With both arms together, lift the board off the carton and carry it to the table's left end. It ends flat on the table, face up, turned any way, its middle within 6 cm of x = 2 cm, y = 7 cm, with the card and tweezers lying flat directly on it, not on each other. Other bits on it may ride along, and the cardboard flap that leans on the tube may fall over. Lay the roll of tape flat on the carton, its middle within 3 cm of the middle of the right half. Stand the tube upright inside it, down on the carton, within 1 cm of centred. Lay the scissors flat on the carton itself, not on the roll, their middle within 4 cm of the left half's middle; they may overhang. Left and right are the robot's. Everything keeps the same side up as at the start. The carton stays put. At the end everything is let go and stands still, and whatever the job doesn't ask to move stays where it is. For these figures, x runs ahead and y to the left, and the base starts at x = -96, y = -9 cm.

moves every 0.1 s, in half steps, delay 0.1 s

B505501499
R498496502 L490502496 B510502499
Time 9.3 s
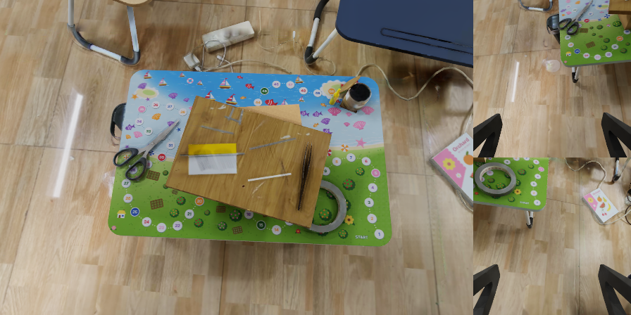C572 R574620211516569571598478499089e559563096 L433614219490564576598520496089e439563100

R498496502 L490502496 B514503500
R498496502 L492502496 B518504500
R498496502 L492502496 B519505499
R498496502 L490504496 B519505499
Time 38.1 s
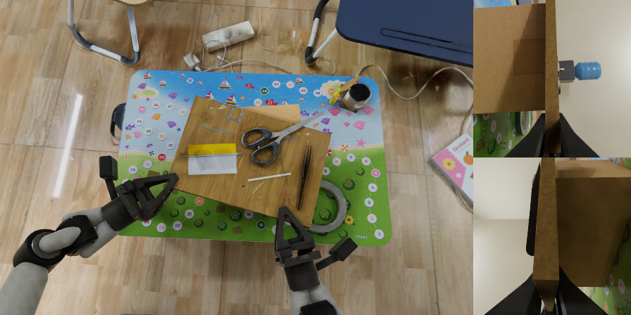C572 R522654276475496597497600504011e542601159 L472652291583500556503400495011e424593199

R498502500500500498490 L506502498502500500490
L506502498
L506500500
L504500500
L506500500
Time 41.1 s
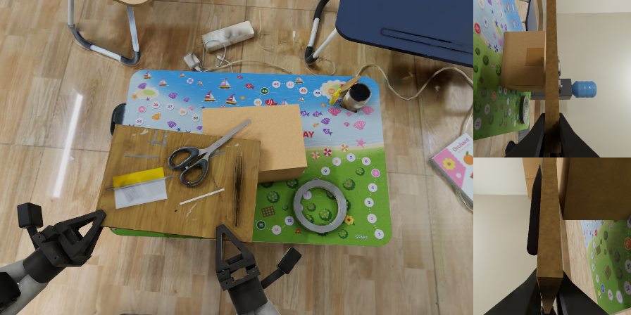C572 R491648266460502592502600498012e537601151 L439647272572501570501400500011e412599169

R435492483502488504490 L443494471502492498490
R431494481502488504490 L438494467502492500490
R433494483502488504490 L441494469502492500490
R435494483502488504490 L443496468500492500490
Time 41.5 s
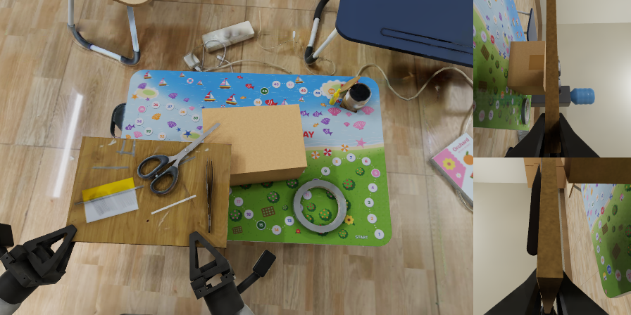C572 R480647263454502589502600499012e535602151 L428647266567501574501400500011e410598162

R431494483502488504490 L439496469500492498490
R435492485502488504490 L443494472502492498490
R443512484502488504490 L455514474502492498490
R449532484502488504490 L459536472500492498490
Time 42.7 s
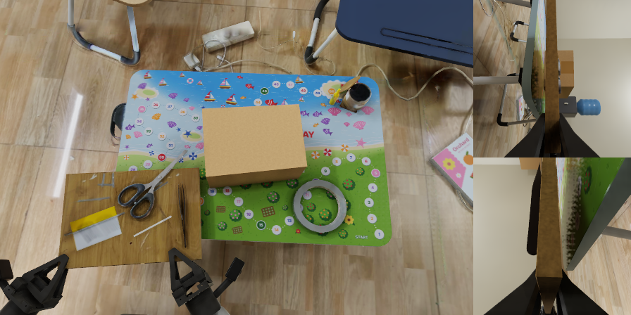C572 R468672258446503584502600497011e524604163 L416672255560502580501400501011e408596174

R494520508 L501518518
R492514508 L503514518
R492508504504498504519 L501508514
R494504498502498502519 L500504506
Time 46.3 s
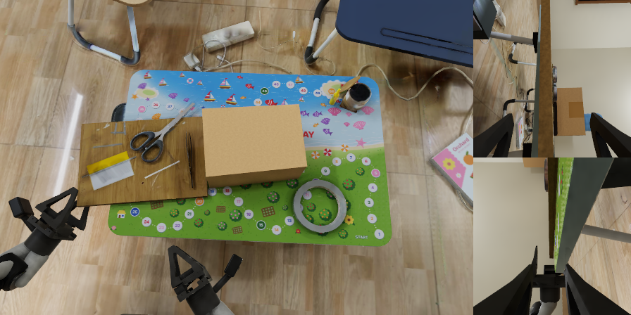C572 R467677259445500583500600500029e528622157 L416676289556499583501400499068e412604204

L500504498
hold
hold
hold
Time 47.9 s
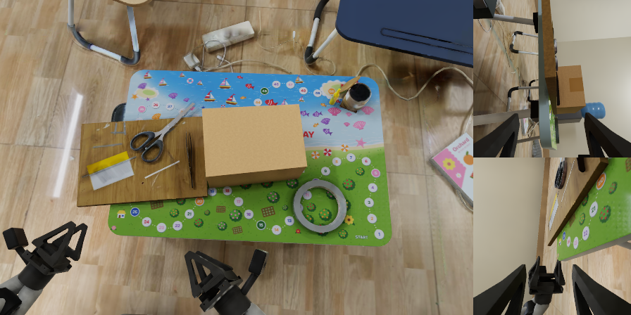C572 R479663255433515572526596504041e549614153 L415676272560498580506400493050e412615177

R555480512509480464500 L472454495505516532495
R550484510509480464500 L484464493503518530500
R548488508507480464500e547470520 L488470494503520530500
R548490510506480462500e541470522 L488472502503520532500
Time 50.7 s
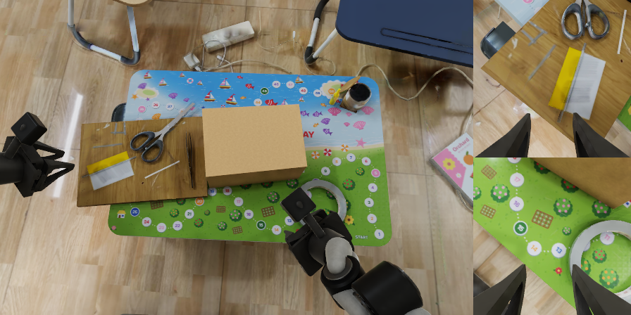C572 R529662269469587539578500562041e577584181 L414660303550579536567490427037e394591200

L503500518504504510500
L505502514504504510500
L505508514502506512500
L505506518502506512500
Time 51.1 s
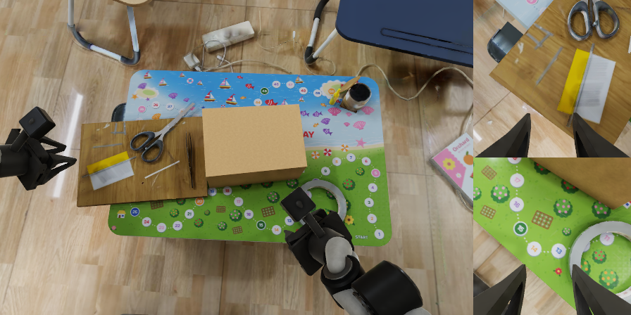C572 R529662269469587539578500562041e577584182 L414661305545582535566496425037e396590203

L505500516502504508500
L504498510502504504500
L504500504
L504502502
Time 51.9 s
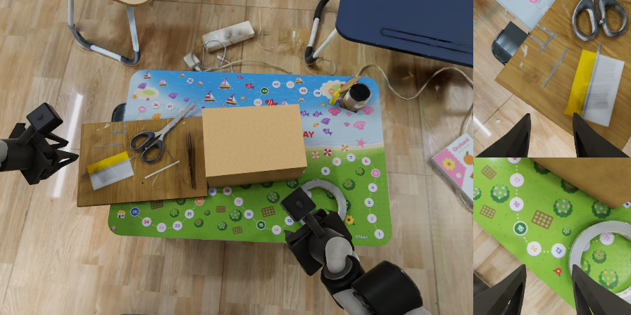C572 R529662269469587539578500562041e577584182 L415661308542584535564500423037e398589206

B502495501
B502490503
B503486505
B504483505
B504482506
B505482506
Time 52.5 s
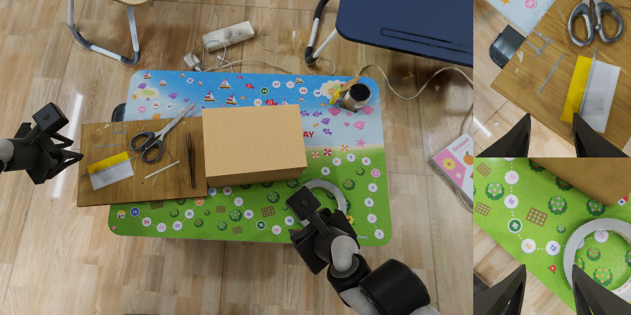C572 R531662269468587539578500563041e580584182 L418661308542584535564500423037e400589206

B505482506
B504482506
B504482506
B504482506
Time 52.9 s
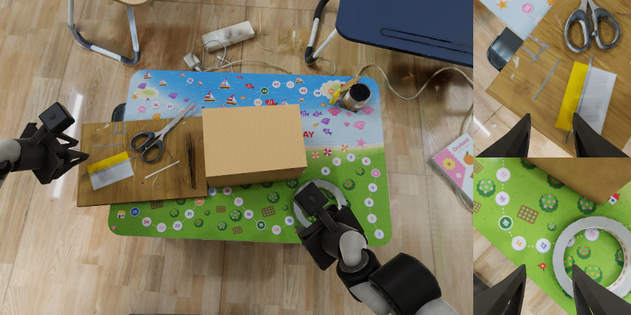C572 R535662271468587538577500564041e585584185 L421661308542584536565500424037e405589206

B504482506
B504482506
B504482506
B504482506
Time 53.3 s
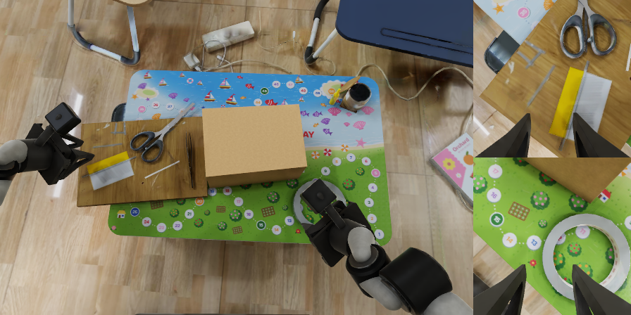C572 R538662272467587538576500565041e589584187 L423661308541584536566500425037e409589206

B505482506
B505482506
B505482506
B504482506
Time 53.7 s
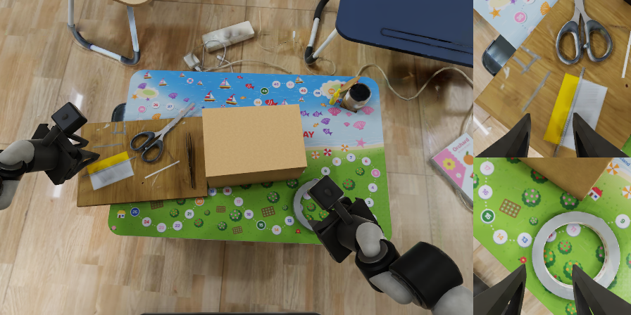C572 R541662274467587537575500566041e593584189 L426661308541584537567500426037e413589205

B504481506
B504481506
B504481506
B504482506
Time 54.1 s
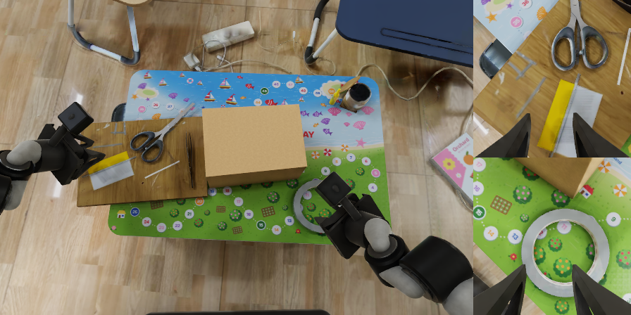C572 R544662275466587537574500567041e597584191 L429661308540584537568500427037e417589205

B504482506
B504482506
B504482506
B504482506
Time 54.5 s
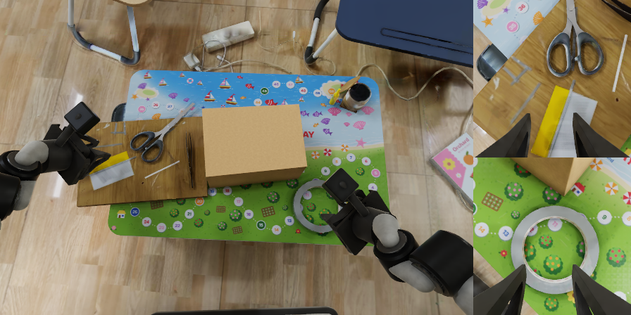C572 R547662277466587537574500568041e602584193 L431661308540584538569500428037e421589205

B505482506
B505482506
B505482506
B504482506
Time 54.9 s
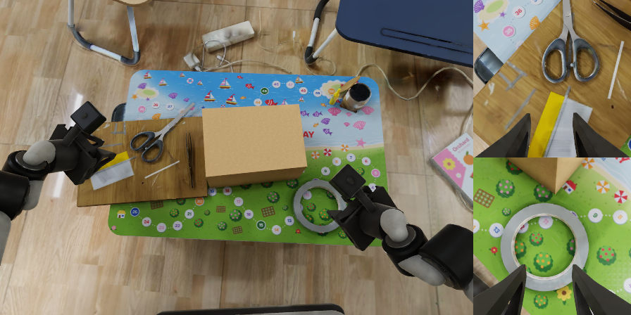C572 R550662279465587536573500569041e606584196 L434661308539584538570500428037e425589205

B504482506
B504482505
B504482506
B504482506
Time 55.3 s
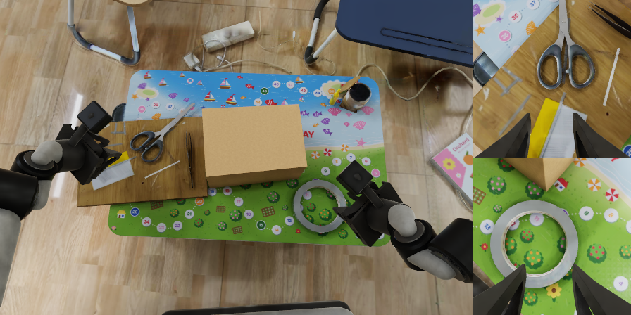C572 R554662280465587536572500570041e610584198 L437661308539584539571500429037e429589205

B504482506
B504482506
B504482506
B504482506
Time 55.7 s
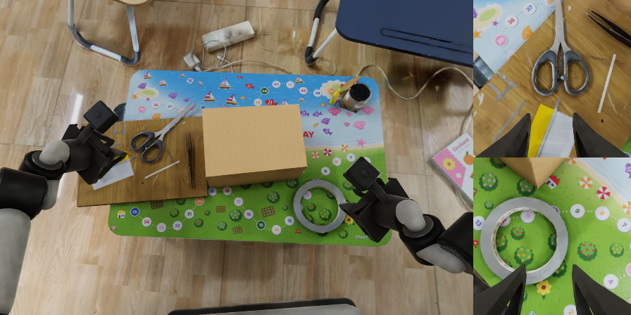C572 R557662282465587535571500571041e614584201 L440661308538584539572500430037e433589205

B503486504
B503491502
hold
hold
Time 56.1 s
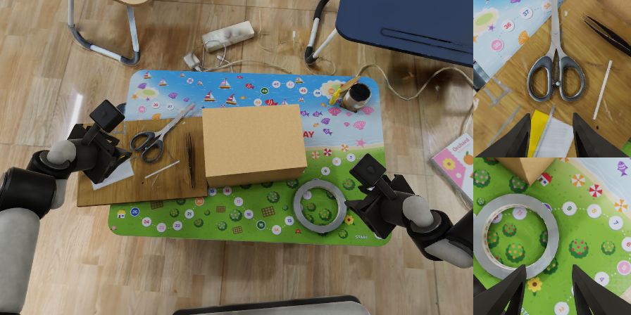C572 R559662283464587535570500571041e617585203 L442661309538584540572500431037e437589206

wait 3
R493518508 L511518509
R487534515 L525534518500498500500
R477542516 L538542525
R473538514498498502500 L542536525502500498500
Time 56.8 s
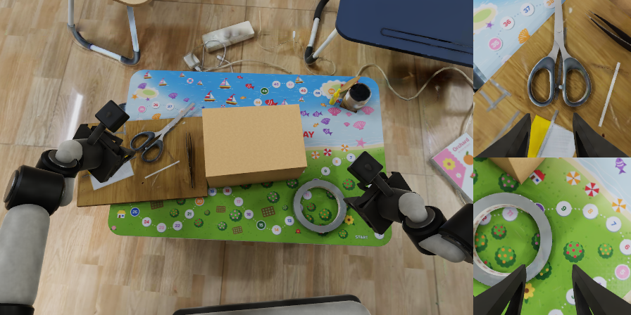C572 R559667286465587535571499571041e615587204 L444665310537584540573500432037e440590209

R481522513 L529520520
R483518513 L517514515
R485520513 L509512513
R483524507 L509514511
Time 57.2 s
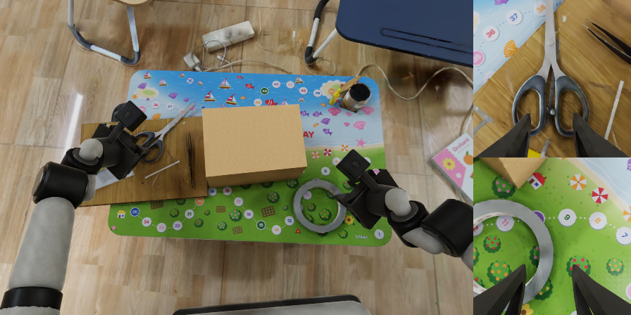C572 R557672288465587535570500571041e611591206 L449671313537584540573500431037e445591213

R488514503 L507506511
R490510503 L503504510
R492510505 L499506508
R490512503 L500510506
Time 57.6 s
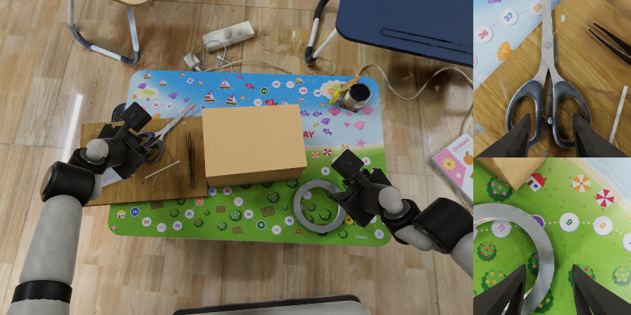C572 R556674289465587535570500571041e609593207 L450673314538584539573500431037e448591215

R488512501 L502510506
R488514503 L503510508
R490514503 L503508510
R490508501500500500460 L504508504500498500463
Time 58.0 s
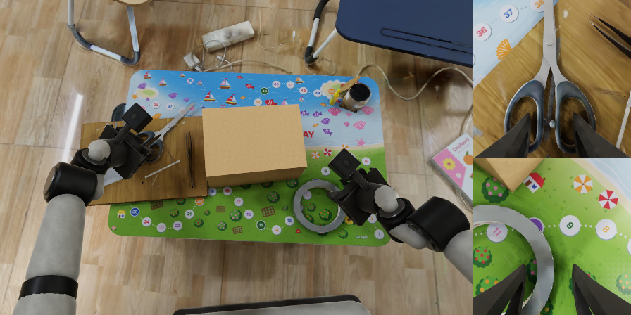C572 R555677290465587535570500571041e607594208 L450675315537584540573500431037e450591217

R492502499500500500460 L504502502500498500463
R494502500500500500474 L502502500500498500477
R496502498500500500485 L500502500500498500481
R496502498500500500485 L500502502500498500481
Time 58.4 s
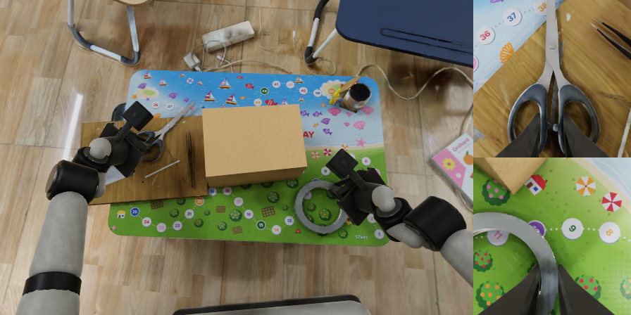C572 R554677290465587535570500571016e607594208 L450675316537584541573501432020e451591218

R496502500500500500485 L500502502500498500481
hold
hold
hold
hold
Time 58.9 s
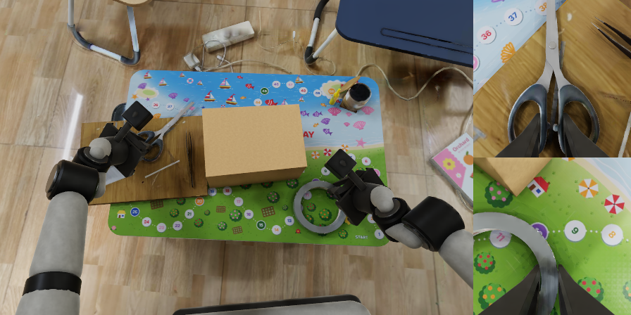C572 R553677290464587535570500571016e607594208 L450675316536584541573501432020e450591218

hold
R502480498 L502478500
R502456500 L502454500
R498438502 L502438498504502498490
R504436502502500502490 L496434496506502498490
R498422498507506515490 L515432483517498493490
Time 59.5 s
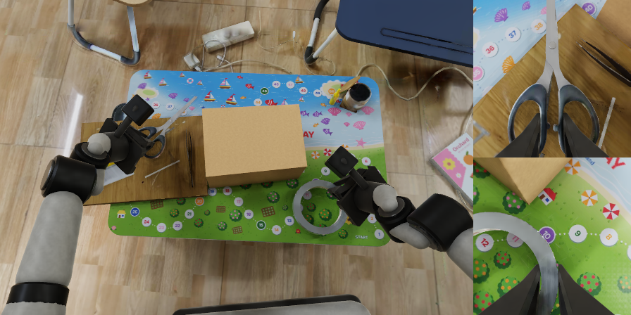C572 R552669289464587534570501572016e609592207 L452666316538583542574501432020e445592212

R491412491510512525490 L540430471527494488490
R480416500502520524490 L555448458521484484490
R469430506492524521490 L554462456512474481490
R459444535491520513490 L552470470505476484490
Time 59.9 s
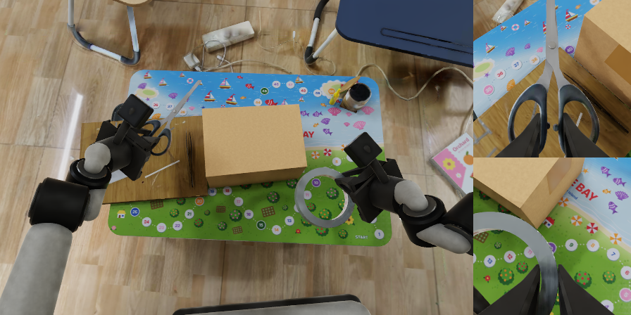C572 R550653290458581541577508563016e613590205 L460652311540572557580504440020e438596198

R450458552494516506490 L556476478499478488490
R455468565494516502490e422542552 L551476484497478490490
R453478563496510498490e422534552 L566476483496480496490
R455486567500506494490 L568484479492482501490
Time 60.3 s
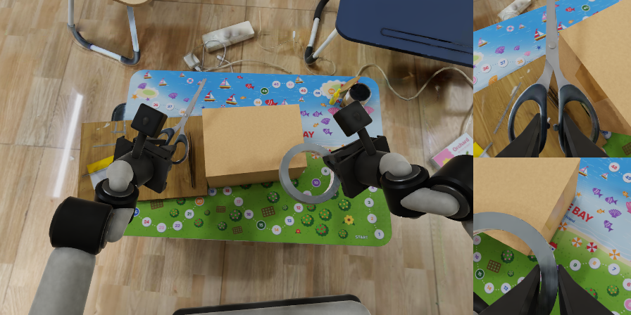C572 R542645300461582542584512553016e603595213 L469648306533571562589498455020e442604192

R461490569501504490490 L576486478490484503490
R471490544 L557490486494492500490
R473492544504500494490e455502531 L555492486494496504490
R476502546505498490490e452500530 L549496484491494511490
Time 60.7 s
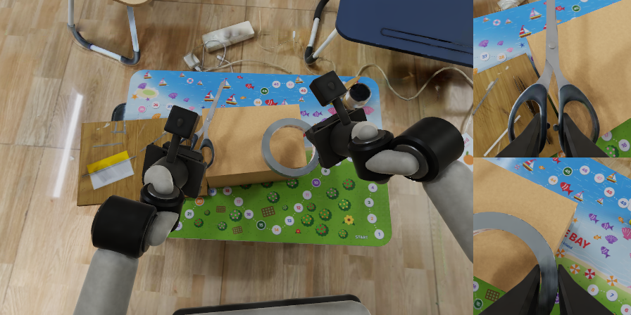C572 R536644311467584544586507551016e591595222 L481646301524576560593498464020e451609194

R467504544502498494490 L564494483491498509490
R469494536504498496490 L551490492496498506490
R482506525 L522500500500498506490
R491520513 L512512503
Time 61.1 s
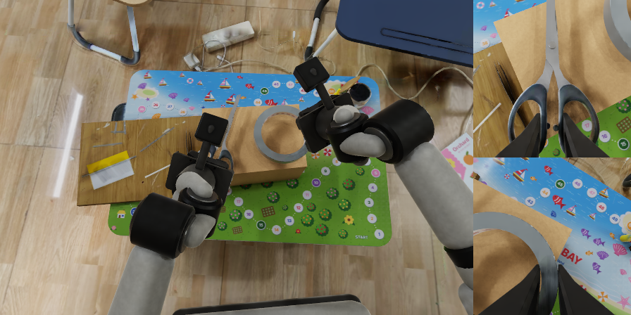C572 R532645319472585545586500551016e584594227 L490647297518581555594502467020e458612196

R496526506 L510520501
R496522504500500500490e486514497 L506520502500500502490
R492514503e486514495 L506516502
R490510499 L506508502
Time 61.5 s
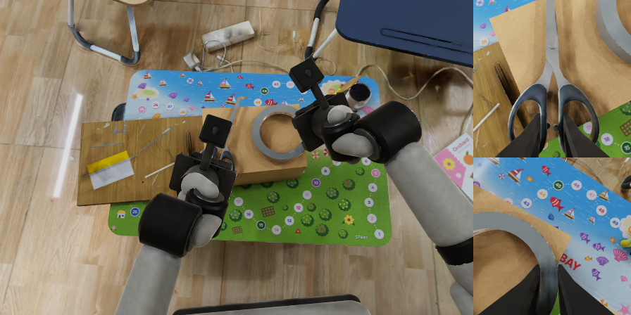C572 R532648320473585546585499552016e582594228 L491650297516582555594504467020e459612196

R498512498 L504508504
R502516500 L502512504
R500520500 L502516502e512508495
R498516500 L504514502e512508495
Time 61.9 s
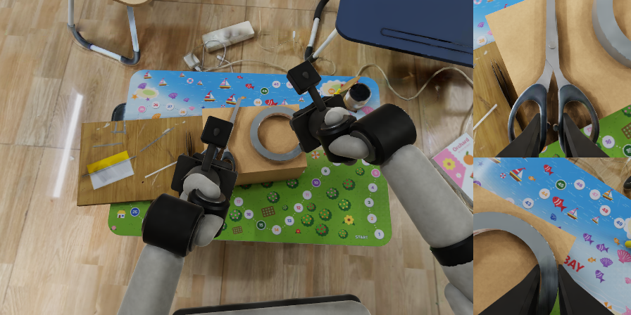C572 R531650320473585546586499552016e581595228 L490651297515582555595505468020e460612196

R496508500500500502527 L508506501500500498519
R496502502500498502527 L506502502500500498519
R498502502500498502522 L506502502500502498517
R500504500 L504502502
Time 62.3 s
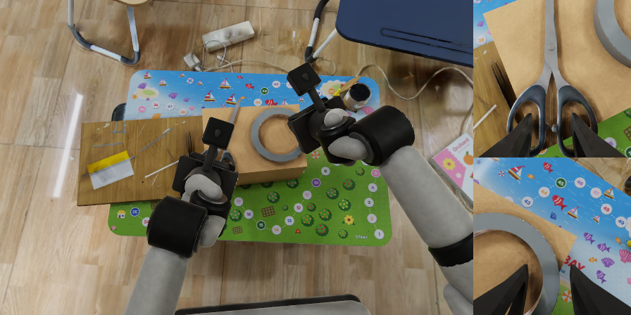C572 R531651320473585546586500552039e581595228 L491652297515582556595505468035e461613195

R500504500e496508496 L502504502
R500504500 L504504500
R496504498
hold
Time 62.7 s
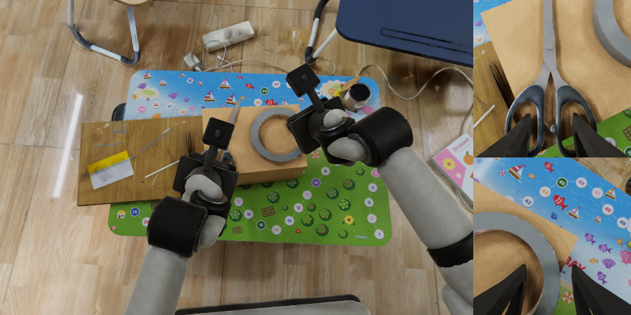C572 R531652320473585546585499553041e580596227 L491653297515582555595504468037e461613195

hold
hold
hold
R505476492 L499476490
R509452485 L496452480
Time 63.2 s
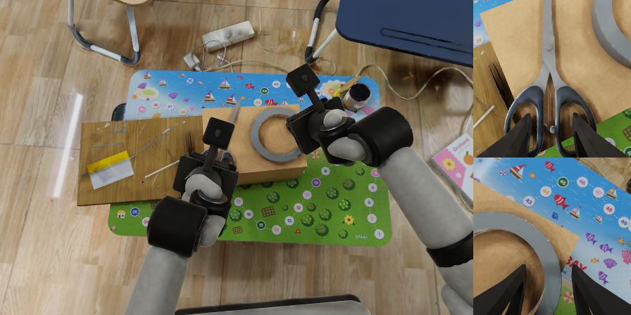C572 R531652319472585545585500553041e581596227 L491652297516582555594504467037e460613195

R535460495502506500527 L470448500504508500500
R569486509500514500527 L444466522504514500500
R562506505498512498516 L438480525502508504500
R556520502496510500500 L442478524502510502500
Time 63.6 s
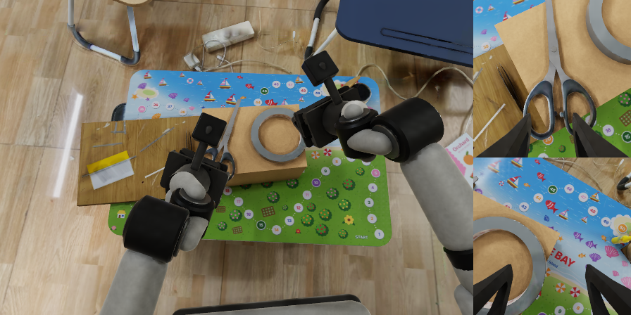C572 R537644320473584547587501548066e584596226 L486645297519582554592504461037e453609196

R557520513498512502500 L442480522502514498500
R571520522498516502500 L424484520502514500500
R555520514498512500500 L440484517502506502500
R547522514498510502500 L447480508502504498500
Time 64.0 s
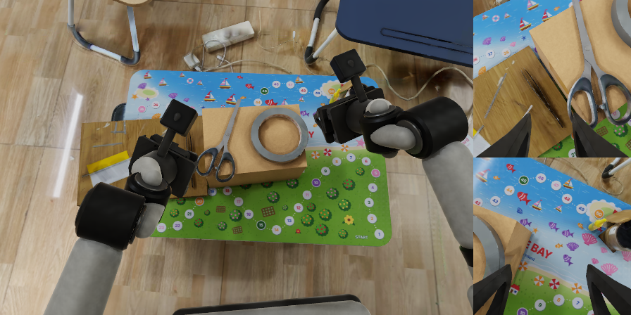C572 R548646323477585548591502541067e586596225 L475642301525581553588504453037e442601197

R552524522500512504500 L442478503504506494500
R568530527498516502500 L422476502504504494500
R547520520498510500500 L444484500
R542518525502508498500 L464492495502502496500
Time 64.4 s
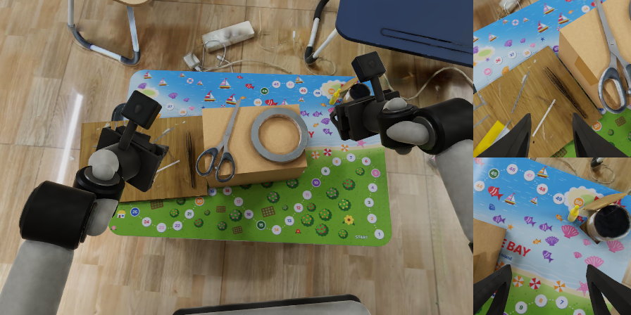C572 R558653325479585548594505533067e587596225 L463637303529579554586503450037e435596195

R542522531504510500500e487494513 L472494496502504494500
R546528530500512500500 L468494498
R530526522500508500500 L468492502502500498500
R515512519 L482492503
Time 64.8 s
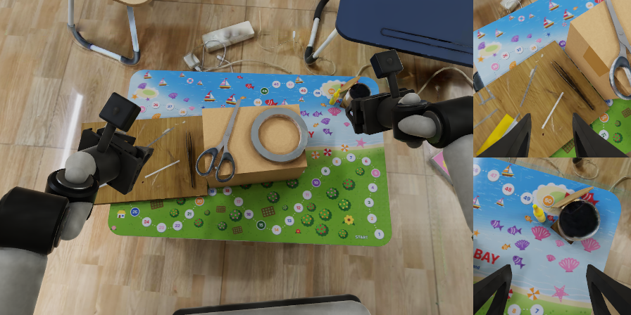C572 R567658330483585549596504526067e585594228 L458637302533578554585501448037e432594192

R511508519502504500500 L488496501
R515508517 L496500500
R513508515502504500500
R511508513
